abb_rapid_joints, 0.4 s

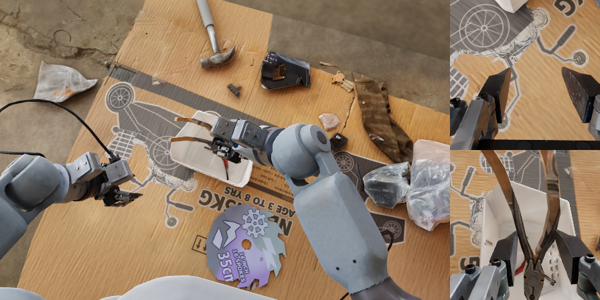R joints -42 82 -12 82 -27 -29 -52, 458 146 190, 23 61 -76, 97 -11 20, 38. L joints 90 -39 -26 -99 -9 24 38, 317 298 127, 33 -38 -86, -77 -64 -1, 49. Camera 97 22 1197, 32 9 -94, 26 -97 0
T_ROB_R: MoveAbsJ [-42.0,81.6,-12.0,82.3,-27.3,-28.9,-52.4], vmax, fine, tool0;
T_ROB_R: g_MoveTo 37.8;
T_ROB_L: MoveAbsJ [89.8,-39.3,-25.8,-99.5,-8.8,23.6,38.2], vmax, fine, tool0;
T_ROB_L: g_MoveTo 49.4;

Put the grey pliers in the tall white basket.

T_ROB_R: MoveAbsJ [-40.9,82.3,-14.3,73.4,-24.4,-22.8,-46.7], vmax, fine, tool0;
T_ROB_R: g_MoveTo 0.0;
T_ROB_L: g_MoveTo 50.4;
